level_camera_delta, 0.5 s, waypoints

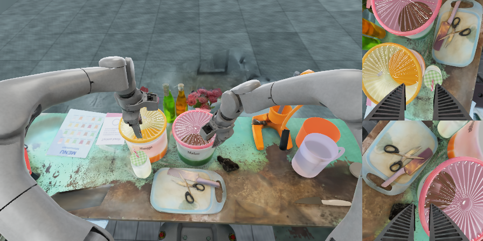R 112 808 578, -14 97 20, -54 -24 81, 30. L -192 716 583, -1 99 15, 9 15 -99, 59. Camera 1036, -2 75 66, 100 3 0

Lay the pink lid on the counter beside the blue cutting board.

R502506502501500499499 L500500500500500500501
